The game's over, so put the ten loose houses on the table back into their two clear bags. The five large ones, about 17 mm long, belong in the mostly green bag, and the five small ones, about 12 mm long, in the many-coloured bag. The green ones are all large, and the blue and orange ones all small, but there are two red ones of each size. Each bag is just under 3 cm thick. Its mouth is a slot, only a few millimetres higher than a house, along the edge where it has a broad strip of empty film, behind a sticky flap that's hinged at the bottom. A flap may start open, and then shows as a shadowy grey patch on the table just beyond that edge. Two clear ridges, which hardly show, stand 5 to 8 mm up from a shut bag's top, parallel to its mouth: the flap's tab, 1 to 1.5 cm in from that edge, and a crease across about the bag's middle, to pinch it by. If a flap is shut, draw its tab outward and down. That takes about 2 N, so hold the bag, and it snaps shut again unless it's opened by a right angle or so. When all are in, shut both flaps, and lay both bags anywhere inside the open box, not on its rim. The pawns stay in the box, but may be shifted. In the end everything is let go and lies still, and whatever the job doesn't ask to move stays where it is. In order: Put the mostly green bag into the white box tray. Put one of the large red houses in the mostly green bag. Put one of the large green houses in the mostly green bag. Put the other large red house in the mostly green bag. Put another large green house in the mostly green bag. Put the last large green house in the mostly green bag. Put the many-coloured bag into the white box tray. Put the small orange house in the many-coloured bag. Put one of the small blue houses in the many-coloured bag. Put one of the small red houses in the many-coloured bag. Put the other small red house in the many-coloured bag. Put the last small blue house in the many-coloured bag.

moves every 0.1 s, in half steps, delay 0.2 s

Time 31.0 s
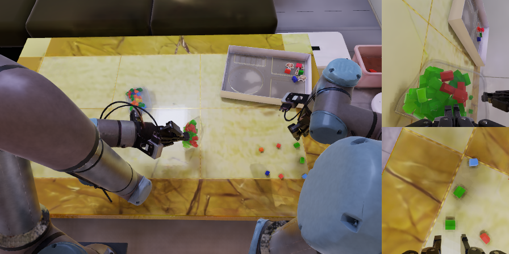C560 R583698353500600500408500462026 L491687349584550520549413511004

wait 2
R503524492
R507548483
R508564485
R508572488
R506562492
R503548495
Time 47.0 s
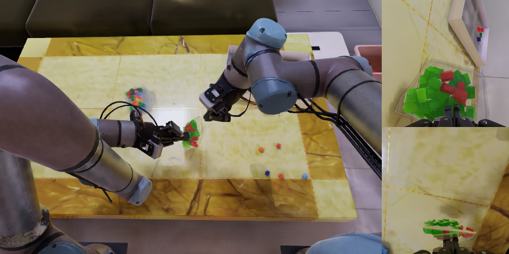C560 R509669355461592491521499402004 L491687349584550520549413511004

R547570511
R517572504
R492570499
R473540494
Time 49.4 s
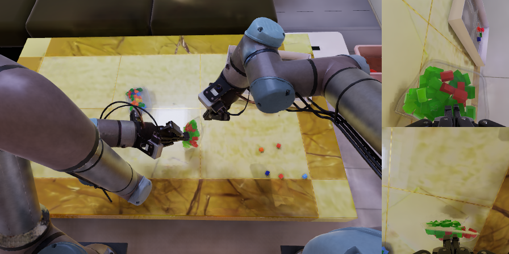C560 R506668355461592491521499402004 L491687349584550520549413511004

hold
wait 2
R546486494
R591470489
R643468475502498496515
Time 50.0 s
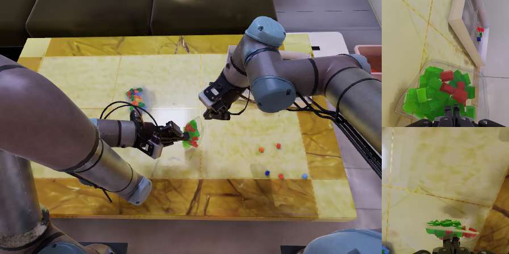C560 R507667355461592492521500402004 L491687349584550520549413511004

R680472462502496490515
R706482452504496483515
R719492446504494478515
R726498439504494475500 L528502526493498519496
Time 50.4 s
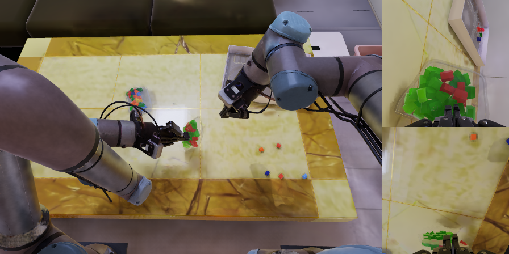C560 R524664352464593492522501402015 L491687349584550520549413511004

R729502436506494473500 L555502550488496540496
R731504435506494473500 L583502573484494557496
R734504435506494473500 L598500587481494570496
R734506435506494473500 L608498592480492577496
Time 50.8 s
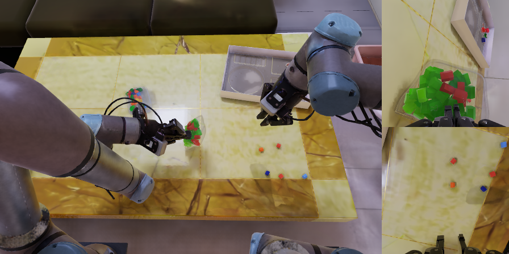C560 R552663346474596494524501403019 L495688353579559519557419514004

R734506435506494473500 L610496595479492579496
R734506435506494473500 L613494595479492582496
R734504435506494473500 L613494595479492582496
R734504435506494473500 L621492598481494578496
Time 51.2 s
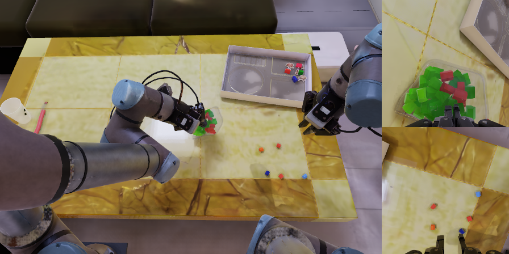C560 R580664339485599497527501404019 L508689365556582515579443523004

R734504435506494473500 L628494600483494571496
R676504449503496479500 L642496604485496559496
R620504464502498485500 L656496607487496546496
R567504476501498492500 L667498611491496538496
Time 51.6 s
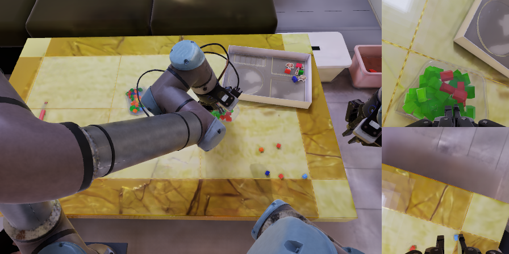C560 R610664331497600500529501404019 L526688379524597508592474529004

R532502488 L674500613492496531496
R513502494 L678500615493498528496
R506502498 L680502613494498527496
L672502607494498521496
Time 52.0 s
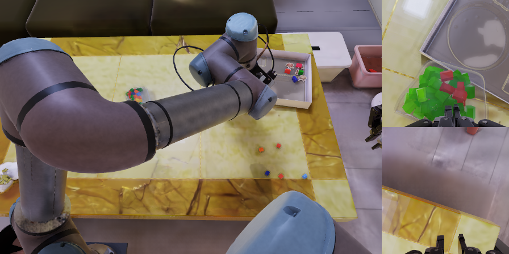C560 R616664329500600500530500405019 L544688391512599505594487531004

L662504602496498517496
L643510590498498510496
L625516579498500507496
L589540555
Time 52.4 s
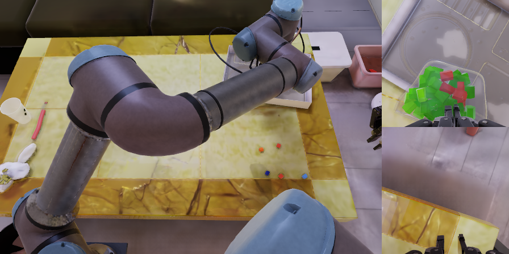C560 R617664329500600500530500405019 L566688406503600503595496532004

L557562535
L531582518
L515592508
L508582503
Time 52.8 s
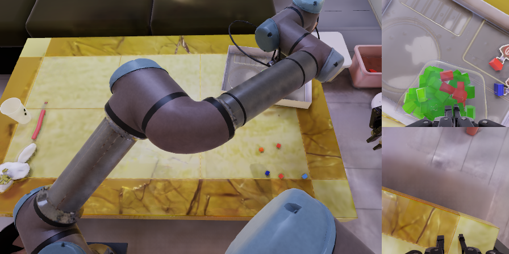C560 R617664329500600500530500405019 L575693411502600502595498532004

L504568502
L501548499
L500530500
L499518499
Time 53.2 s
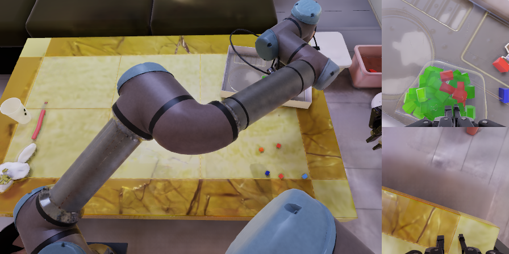C560 R616664329500600500530500405019 L576701412502600502595498532004

L499512499
L499508499
L500506500
L500504500
